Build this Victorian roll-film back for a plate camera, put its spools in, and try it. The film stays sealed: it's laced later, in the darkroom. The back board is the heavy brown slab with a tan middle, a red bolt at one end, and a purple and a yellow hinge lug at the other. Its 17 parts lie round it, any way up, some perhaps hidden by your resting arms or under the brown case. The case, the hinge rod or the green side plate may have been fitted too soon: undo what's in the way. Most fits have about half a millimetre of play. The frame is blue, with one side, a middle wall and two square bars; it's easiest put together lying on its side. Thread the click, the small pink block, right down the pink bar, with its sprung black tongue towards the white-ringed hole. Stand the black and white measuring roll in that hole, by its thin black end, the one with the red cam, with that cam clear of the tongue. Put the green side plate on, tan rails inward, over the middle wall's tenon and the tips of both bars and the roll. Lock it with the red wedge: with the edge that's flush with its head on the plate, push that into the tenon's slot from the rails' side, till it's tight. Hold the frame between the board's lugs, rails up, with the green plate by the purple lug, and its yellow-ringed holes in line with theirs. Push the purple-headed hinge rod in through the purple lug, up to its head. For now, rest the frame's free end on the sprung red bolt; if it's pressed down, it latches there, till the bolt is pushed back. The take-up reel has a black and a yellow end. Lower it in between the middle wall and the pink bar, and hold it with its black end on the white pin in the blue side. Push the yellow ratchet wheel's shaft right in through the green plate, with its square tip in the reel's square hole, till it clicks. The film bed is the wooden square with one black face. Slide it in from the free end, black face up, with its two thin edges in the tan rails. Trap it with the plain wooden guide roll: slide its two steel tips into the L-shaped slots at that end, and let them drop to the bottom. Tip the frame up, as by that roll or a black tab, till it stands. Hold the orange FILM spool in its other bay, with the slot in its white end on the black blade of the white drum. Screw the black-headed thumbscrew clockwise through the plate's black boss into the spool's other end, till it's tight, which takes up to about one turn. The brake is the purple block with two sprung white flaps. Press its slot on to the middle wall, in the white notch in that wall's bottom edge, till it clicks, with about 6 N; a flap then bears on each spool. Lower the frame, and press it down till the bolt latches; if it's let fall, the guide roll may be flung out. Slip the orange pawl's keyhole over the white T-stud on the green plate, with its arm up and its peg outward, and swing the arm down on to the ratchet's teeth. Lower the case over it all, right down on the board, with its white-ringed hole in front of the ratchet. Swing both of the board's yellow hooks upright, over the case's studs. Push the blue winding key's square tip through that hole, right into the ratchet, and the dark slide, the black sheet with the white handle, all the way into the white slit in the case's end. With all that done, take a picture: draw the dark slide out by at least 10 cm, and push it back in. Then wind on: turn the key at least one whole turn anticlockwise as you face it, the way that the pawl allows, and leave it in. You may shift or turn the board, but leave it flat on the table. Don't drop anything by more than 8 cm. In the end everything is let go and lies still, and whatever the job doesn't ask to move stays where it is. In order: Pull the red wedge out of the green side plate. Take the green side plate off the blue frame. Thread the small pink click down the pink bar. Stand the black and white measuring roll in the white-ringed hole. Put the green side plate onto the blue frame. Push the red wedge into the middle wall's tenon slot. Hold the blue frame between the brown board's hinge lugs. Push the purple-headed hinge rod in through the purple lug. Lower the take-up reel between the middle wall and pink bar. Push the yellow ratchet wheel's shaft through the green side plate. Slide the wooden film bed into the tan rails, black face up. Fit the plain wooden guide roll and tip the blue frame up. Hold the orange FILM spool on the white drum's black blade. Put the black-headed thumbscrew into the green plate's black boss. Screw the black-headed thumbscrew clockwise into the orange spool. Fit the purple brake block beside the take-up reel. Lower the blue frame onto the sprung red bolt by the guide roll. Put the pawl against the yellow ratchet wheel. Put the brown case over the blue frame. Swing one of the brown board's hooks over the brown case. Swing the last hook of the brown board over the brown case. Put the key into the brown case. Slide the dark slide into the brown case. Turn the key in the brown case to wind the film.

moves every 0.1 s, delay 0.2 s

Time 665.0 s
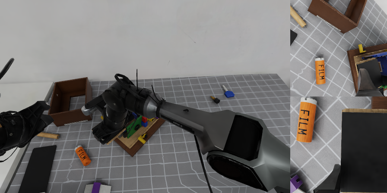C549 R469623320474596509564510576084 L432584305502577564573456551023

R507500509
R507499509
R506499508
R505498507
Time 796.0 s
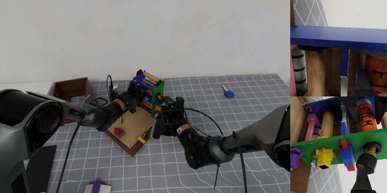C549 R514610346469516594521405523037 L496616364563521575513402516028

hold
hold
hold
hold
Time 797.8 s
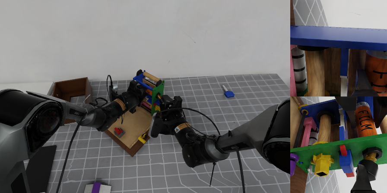C549 R512611348468513594522405521037 L496616364563520575513402516028

R497500510
R498501508
R498502508
R499502506
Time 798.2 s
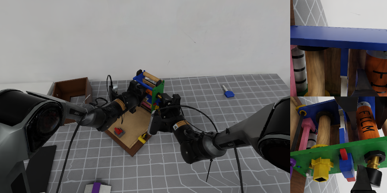C549 R511611351468513594522405521037 L496616364563520575513402516028

R500501504
R500501503
R500501503
R500501503
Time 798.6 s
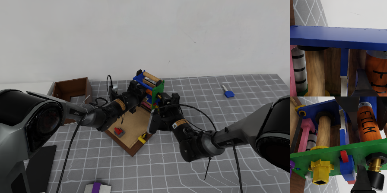C549 R511611352468513594522405521037 L496616364563520575513402516028

R500501503
R500501502
hold
R501500501
R501500501499501500500
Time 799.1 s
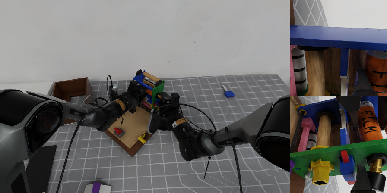C549 R511611352468514594521405521037 L496616364563520575513402516028

hold
hold
hold
hold
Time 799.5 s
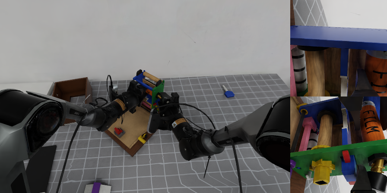C549 R511612353468515594520405522037 L496616364563520575513402516028

hold
R501499500500500500464
R500499500500500500464
R500499500500500500479
R500499500500500500479
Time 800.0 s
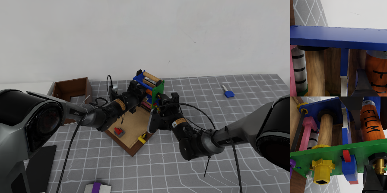C549 R511612353469515594521405522022 L496616364563520575513402516028

R500499500500500500479
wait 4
R499499501494500505490
R499500501488500510490
R498500502484500514490
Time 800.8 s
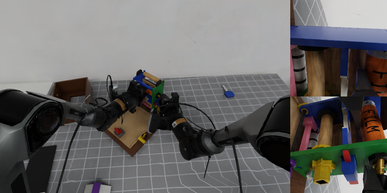C549 R511612353468516594520405523022 L496616364563520575513402516028

R499501502483500516490
R499501502482500517490
R498501501482499517490
R498501501482499516490
